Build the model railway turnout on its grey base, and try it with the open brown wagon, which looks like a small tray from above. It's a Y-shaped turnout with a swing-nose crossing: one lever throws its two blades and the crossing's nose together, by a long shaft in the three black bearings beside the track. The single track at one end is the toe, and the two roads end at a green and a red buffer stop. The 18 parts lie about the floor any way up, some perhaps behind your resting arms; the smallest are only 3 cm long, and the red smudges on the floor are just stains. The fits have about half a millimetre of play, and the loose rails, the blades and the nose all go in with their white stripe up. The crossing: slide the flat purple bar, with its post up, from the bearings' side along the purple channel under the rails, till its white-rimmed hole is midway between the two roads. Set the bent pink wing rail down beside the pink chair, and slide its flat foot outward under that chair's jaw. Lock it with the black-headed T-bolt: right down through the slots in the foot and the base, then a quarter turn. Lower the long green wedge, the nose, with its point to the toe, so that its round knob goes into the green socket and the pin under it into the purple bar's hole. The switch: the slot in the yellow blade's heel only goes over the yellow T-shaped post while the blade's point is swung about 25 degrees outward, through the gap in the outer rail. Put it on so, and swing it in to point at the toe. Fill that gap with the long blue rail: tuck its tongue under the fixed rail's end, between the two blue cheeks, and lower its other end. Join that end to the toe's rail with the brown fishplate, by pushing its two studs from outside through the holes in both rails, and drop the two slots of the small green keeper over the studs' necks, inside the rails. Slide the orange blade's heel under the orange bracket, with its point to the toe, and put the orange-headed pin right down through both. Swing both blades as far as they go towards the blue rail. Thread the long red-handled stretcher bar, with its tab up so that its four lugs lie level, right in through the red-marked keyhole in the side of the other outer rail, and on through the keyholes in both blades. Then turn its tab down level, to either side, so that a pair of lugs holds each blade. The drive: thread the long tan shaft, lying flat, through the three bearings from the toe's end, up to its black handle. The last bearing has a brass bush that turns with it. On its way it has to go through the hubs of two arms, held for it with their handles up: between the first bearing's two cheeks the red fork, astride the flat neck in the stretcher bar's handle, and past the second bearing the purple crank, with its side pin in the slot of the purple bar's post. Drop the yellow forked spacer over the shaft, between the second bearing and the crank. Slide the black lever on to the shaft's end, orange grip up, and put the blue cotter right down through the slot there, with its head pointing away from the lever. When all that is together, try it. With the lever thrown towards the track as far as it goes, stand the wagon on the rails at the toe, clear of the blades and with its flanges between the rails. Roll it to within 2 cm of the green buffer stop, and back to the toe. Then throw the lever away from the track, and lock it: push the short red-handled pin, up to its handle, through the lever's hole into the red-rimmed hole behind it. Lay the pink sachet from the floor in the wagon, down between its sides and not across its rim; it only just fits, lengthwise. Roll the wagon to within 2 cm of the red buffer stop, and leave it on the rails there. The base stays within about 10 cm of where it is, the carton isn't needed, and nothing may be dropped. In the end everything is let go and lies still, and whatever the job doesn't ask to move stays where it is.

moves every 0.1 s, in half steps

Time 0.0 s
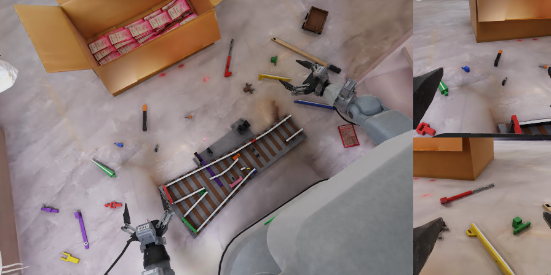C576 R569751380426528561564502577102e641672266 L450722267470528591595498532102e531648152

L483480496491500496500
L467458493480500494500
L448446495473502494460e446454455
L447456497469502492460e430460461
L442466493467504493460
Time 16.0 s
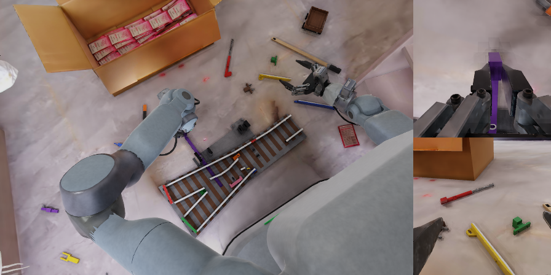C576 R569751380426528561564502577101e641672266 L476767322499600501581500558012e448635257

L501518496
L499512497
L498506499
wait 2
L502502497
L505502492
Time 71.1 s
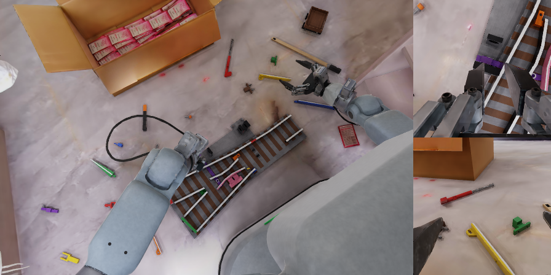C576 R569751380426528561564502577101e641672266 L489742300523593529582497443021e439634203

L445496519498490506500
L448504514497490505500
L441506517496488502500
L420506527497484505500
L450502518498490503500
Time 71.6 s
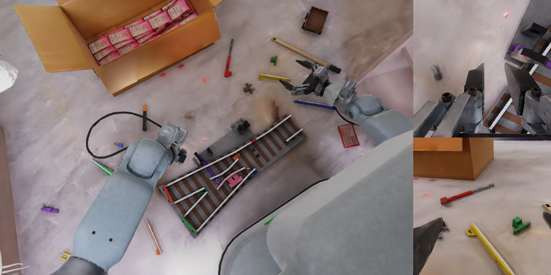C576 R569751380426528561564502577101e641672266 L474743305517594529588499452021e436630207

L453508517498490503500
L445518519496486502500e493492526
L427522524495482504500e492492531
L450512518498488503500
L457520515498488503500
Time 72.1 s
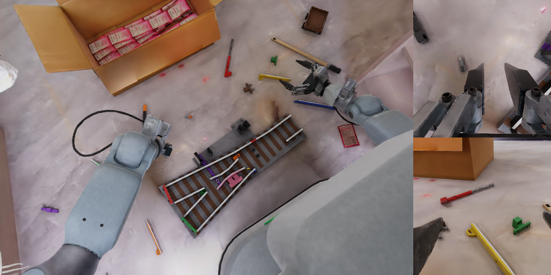C576 R569751380426528561564502577101e641672266 L462747309512595528592500462021e435629212

L451534516496484502500
L443538518496482502500e500504536
L458524513496486502500e494492532
L471526508498492503500
L484530506499494502500
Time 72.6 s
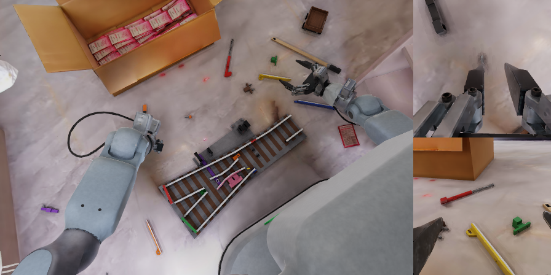C576 R569751380426528561564502577101e641672266 L453754312507596527596501472021e436630218

L486534500497494501500
L487528501498494499500e498496525
L490520501e495490526
L487514501499496502500
L491512503
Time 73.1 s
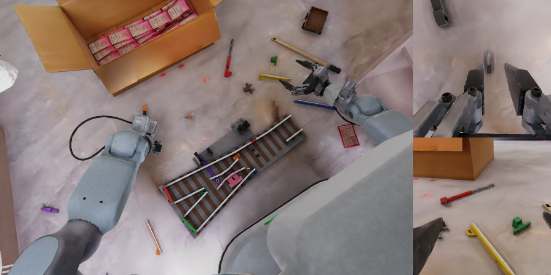C576 R569751380426528561564502577101e641672266 L451760312506596526597500476021e436631223

L495514504
L494514501499496502500e497492522
L494514501e496488524
L494506501
L494500501
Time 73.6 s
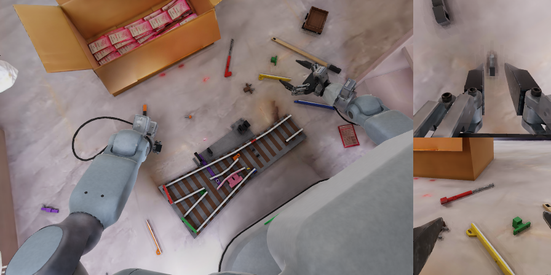C576 R569751380426528561564502577101e641672266 L450763313505597525598501478021e436631226

hold
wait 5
L499514502
L499530504
L502526501
L503524499
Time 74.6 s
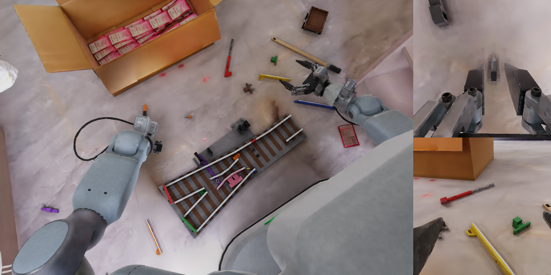C576 R569751380426528561564502577101e641672266 L450767314505596526598501478021e437632228

L501524503500498500500e505502522
L503526502e504500527
L497516498
L494512501
L499514504
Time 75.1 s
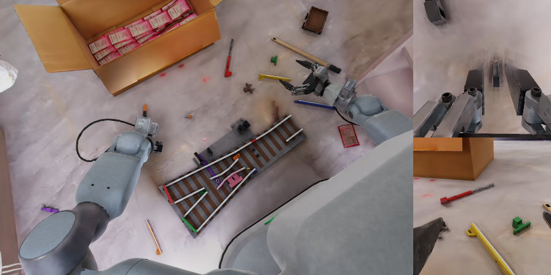C576 R569751380426528561564502577101e641672266 L450771314505596526598501479021e438633232

L503512502
L503514499
L502516501e501498520
L503516499e502496523
L498508499
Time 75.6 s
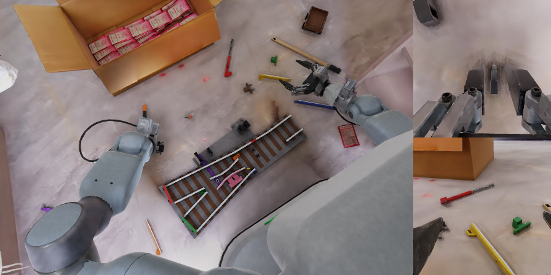C576 R569751380426528561564502577101e641672266 L450774315505596526598500479021e439633235

hold
hold
hold
L502500501502500501479
L500500500502500501479
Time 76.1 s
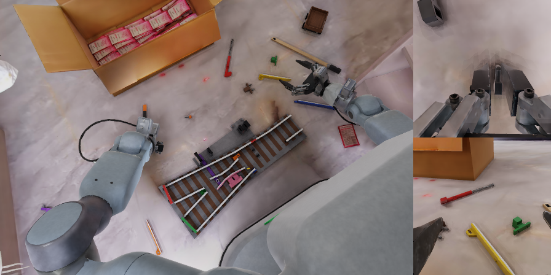C576 R569751380426528561564502577101e641672266 L450774315504596526598501479009e439633236

L504500498500500500488
L505500496
L505500496
L505500496
L505500496
L504500498
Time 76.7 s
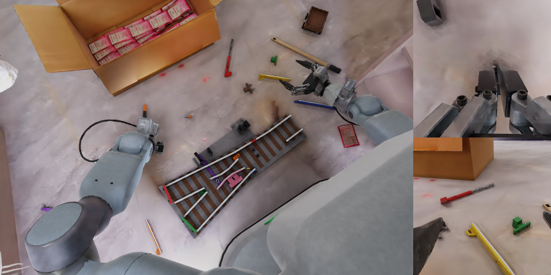C576 R569751380426528561564502577101e641671266 L450774315504596526598501479005e439633235

hold
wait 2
R481478497500496500500 L504496501499490494496
R458456494500490500500 L509490501499480490496
R447440494502488501500 L509486501499476490496
R464458496502492501500 L506490502500486493496
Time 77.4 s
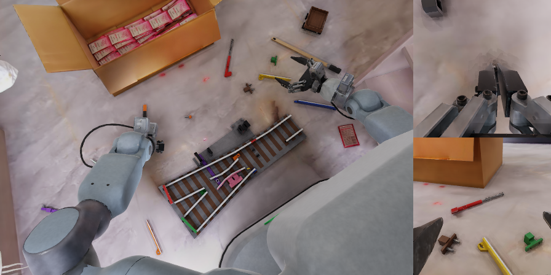C576 R563743379423528558560502580101e643671265 L451772314507596526600495492005e438633233

R459468490502490501460 L508492503502488494496
R447468487500486500460e515494517 L509490501501480491496
R432458487502482501460e514496523 L510488499499478490496e493490496
R452468493502488501460 L508490503500486493496e494486506
R453472488502488501460 L503488502501486496496
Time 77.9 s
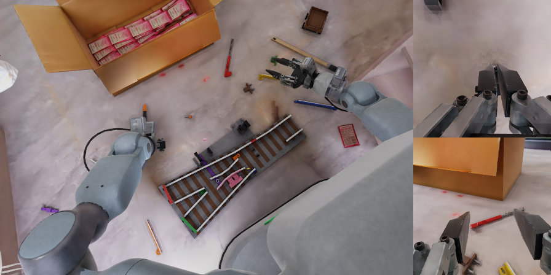C576 R551736376417528549552502586040e645670268 L454770314509596527599488507005e438632232

R443472485502484501470 L507488500500480493496
R430462483502482501485 L512488500500478488496
R453472491502488501495 L509492501500486493496
R454472487503488499500 L504492501500486493496e496492499
R445472481503484499500 L511488502499480490496e494490498
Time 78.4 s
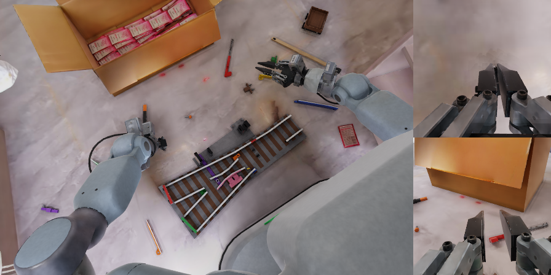C576 R538730373412527539541501591018e644671271 L456768314513595529595480524005e437632229

R429462478504480501500 L504486501498478492496
R454474487503488499500 L504490501502486494496
R456474483503486499500 L508490503502486494496
R446474477501482498500 L510490499499480490496
R433464475503480499500 L512486503500478488496
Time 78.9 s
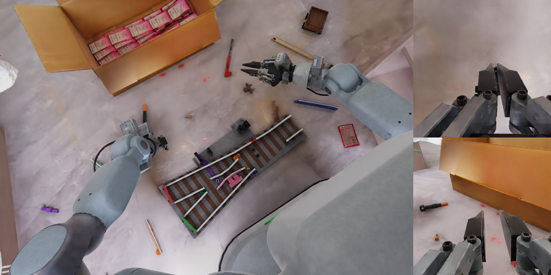C576 R524724368408528527528499596018e642672277 L458765314515594530588473540005e436631226

R454472482503488499500 L505490503502486494496
R456474479503486499500 L506490502499486494496e497492498
R448474471504482498500 L509488501499480490496e496492495
R437464469506478499500 L507486500501478491496
R456474479504486498500 L503492499501486496496
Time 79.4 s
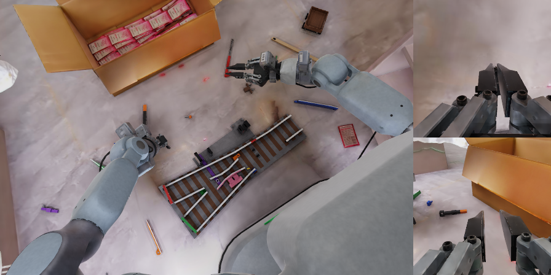C576 R512717361405528514514497599018e639673283 L460762314516593533578468554005e436631223

R459476478504486498500 L511492502500486493496
R451474466505480496500 L509488504499480490496
R440466461507476497500 L509486501499478490496
R459474476506484499500 L506490502502486494496
R462478470505484496500 L509490501500484493496
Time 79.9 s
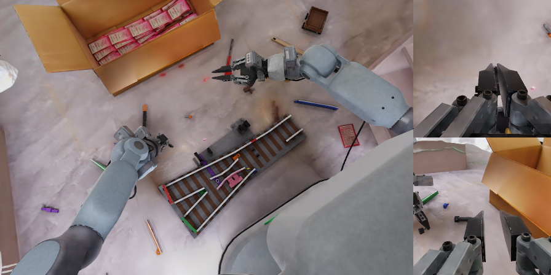C576 R501712354405531501499493600018e636673290 L462760314518592535566463565005e436631220

R455478459506478494500 L510488499499478490496
R444466454508474495500 L511486502500476488496
R447470453510474492500 L512486500500474488496
R449472450513472492500 L512484500500474488496
R459476457509476494500 L512486500499478490496
